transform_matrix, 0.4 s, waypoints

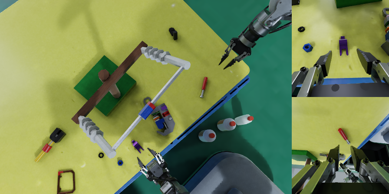R 473 -344 100, -5 65 -76, -99 -14 -5, 25. L 425 139 36, 74 0 -68, 1 -100 0, 51. Camera 463 91 957, 14 -13 -98, -67 -74 0
right matrix: 0.135 -0.989 -0.054 0.473 -0.750 -0.138 0.647 -0.344 -0.647 -0.047 -0.761 0.100; gripper: 0.025
left matrix: 0.676 0.008 0.736 0.425 0.008 -1.000 0.003 0.139 0.736 0.004 -0.677 0.036; gripper: 0.051

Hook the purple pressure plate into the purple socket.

right matrix: 0.458 -0.848 -0.266 0.480 -0.737 -0.530 0.421 -0.289 -0.498 0.003 -0.867 0.044; gripper: 0.026
left matrix: 0.676 0.009 0.736 0.425 0.008 -1.000 0.004 0.139 0.736 0.003 -0.677 0.036; gripper: 0.052
